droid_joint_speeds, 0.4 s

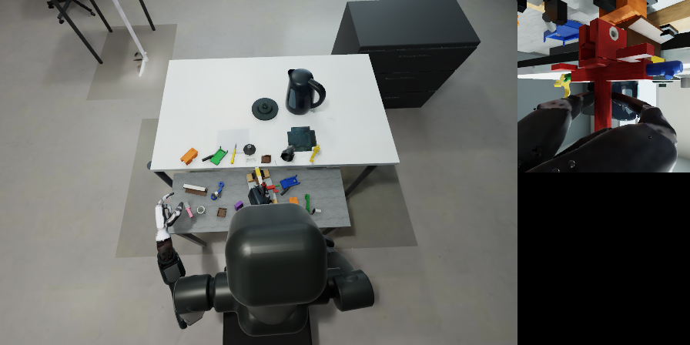R joints -26 -5 61 -10 -138 -3 52, 418 9 46, 78 -50 -37, 54 84 0, 16, tips 0 101 166, -2 142 180, -10 98 117, -31 99 119, -48 100 120. L joints 11 19 27 -18 -10 -8 -9, 334 366 165, 69 -73 0, 65 62 44, 44, tips -8 108 159, -6 174 167, 8 110 110, 33 113 109, 41 114 111. Camera 40 24 1092, 40 1 -92, -2 -100 -2

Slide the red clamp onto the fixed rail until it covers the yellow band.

[0.01, 0.00, 0.00, 0.05, -0.01, 0.04, -0.03, 1.00, 0.000, 0.000, 0.000, 0.000, 0.000, 0.000, 0.000, 0.000, 0.000, 0.000, 0.000, 0.000, 0.000, 0.000, 0.000, 0.00, -0.01, 0.03, -0.01, -0.02, 0.04, 0.01, 0.44, 0.000, 0.000, 0.000, 0.000, 0.000, 0.000, 0.000, 0.000, 0.000, 0.000, 0.000, 0.000, 0.000, 0.000, 0.000]
